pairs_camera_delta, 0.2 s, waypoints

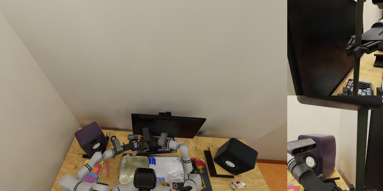R -10 334 1019, -91 -12 40, 35 -73 59, 13. L -48 403 1058, 87 -15 46, 41 73 -55, 62. Camera 1289, 2 -68 -73

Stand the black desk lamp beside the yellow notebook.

R: position x=+0 y=+0 z=+0 grip=-13 | L: position x=+14 y=-5 z=+5 rotation rx=+0.2 ry=+0.0 rz=+0.1
